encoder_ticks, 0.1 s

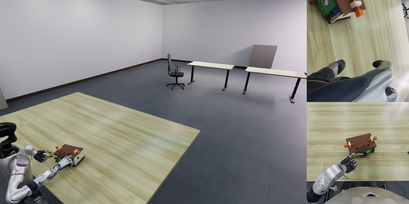R joints 39 -47 -20 -41 -34 8 -16, 243 -251 215, 73 29 -62, 68 -20 70, 43, tips -2 68 136, 0 125 134, -12 81 87, -26 81 86, -39 85 77. L joints 6 34 -27 -45 -112 3 75, 235 53 143, 85 -53 3, 4 1 -100, 36, tips 1 73 135, 0 124 135, 12 82 88, 27 82 88, 40 85 79. Camera -206 -1270 1109, 76 50 -41, 55 -84 0
2494,1512,1825,1587,1665,2136,1866,43,-2,68,136,0,125,134,-12,81,87,-26,81,86,-39,85,77,2112,2432,1744,1538,774,2084,2901,36,1,73,135,0,124,135,12,82,88,27,82,88,40,85,79

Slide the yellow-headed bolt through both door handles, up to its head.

2494,1512,1825,1587,1665,2136,1866,44,-2,69,136,0,124,134,-11,81,86,-26,81,86,-39,85,77,2135,2427,1734,1623,786,2091,2818,0,1,72,135,0,124,135,12,82,88,27,82,88,40,86,79
